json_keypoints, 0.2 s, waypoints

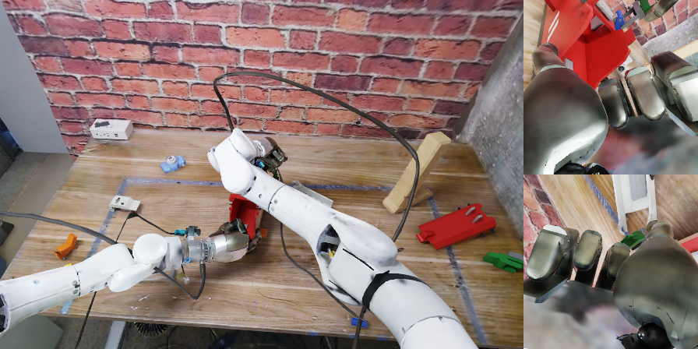R 687 -19 155, -2 -47 -88, -100 3 1, 44, tips -4 -134 248, -1 -187 249, 12 -136 156, 36 -137 150, 50 -146 133. L 578 70 70, 96 -13 -25, -14 -99 1, 73, tips -50 131 231, -50 219 227, -16 150 130, 6 152 125, 21 163 111. Camera 35 -25 880, 68 4 -74, 7 -100 0
{"right": {"points": [690.0, 37.0, 261.3, 719.1, -19.9, 154.9, 655.4, -18.3, 155.6], "thumb": [-3.6, -133.8, 247.6], "index": [-1.2, -186.8, 248.9], "middle": [12.1, -136.3, 155.8], "ring": [36.1, -137.3, 149.8], "little": [49.9, -145.9, 132.7]}, "left": {"points": [462.5, 86.2, 99.9, 571.3, 23.9, 70.5, 584.0, 116.4, 70.0], "thumb": [-49.8, 130.5, 231.4], "index": [-50.2, 219.3, 227.2], "middle": [-16.0, 150.0, 130.3], "ring": [5.8, 151.7, 124.8], "little": [20.9, 163.2, 111.0]}}

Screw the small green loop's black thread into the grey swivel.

{"right": {"points": [691.7, 37.2, 266.8, 723.5, -19.6, 160.5, 656.4, -17.5, 160.5], "ring": [36.1, -137.3, 149.7]}, "left": {"points": [462.1, 86.8, 98.9, 573.7, 46.1, 68.3, 580.5, 95.9, 68.4], "thumb": [-49.9, 130.2, 231.4], "index": [-50.0, 219.0, 227.2], "middle": [-16.0, 149.9, 130.4], "ring": [5.8, 151.7, 124.7]}}
